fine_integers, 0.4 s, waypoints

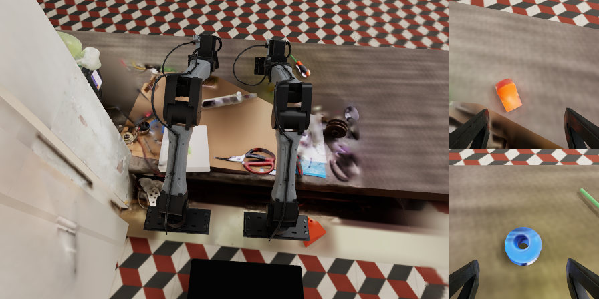R 663 -141 67, 79 2 -62, 3 -100 0, 83. L 657 143 78, 77 20 -60, 27 -96 3, 70. Camera -187 8 839, 48 2 -88, 6 -100 1
66294,-14113,6710,-28114,-382,-13668,8309,65739,14261,7799,-26988,-3956,-13513,7004

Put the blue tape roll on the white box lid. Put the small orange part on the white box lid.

66370,-14036,6960,-28052,-410,-13755,8307,65583,15902,6778,-25944,-5784,-12789,7054
